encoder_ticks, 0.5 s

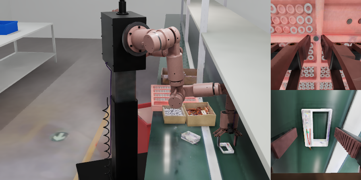R joints -79 99 140 -95 -7 100 69, 423 -458 14, 1 0 -100, -97 25 -1, 78. L joints -117 -110 136 -75 -11 98 44, 403 131 53, 0 0 -100, -94 33 0, 23. Torso joints 181. Base. Camera -451 -1706 849, 28 90 -34, 96 -29 0
1148,3173,3636,972,1974,3184,2834,78,720,798,3597,1198,1922,3168,2544,23,181,0,0,2048

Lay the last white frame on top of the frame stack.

1145,3173,3636,982,1976,3172,2835,79,720,798,3597,1208,1922,3158,2546,24,181,0,0,2048
